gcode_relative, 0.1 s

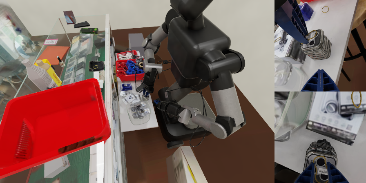R 227 -36 67, 16 8 -98, 42 -91 0, 17. L 166 45 65, 48 -76 -44, -85 -27 -45, 0. Camera 424 535 938, -13 -57 -81, -98 22 0

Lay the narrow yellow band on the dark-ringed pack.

T1 G91 G1 X0.5 Y-0.8 Z0.6 A0.0 B-0.1 C0.1 S42.2
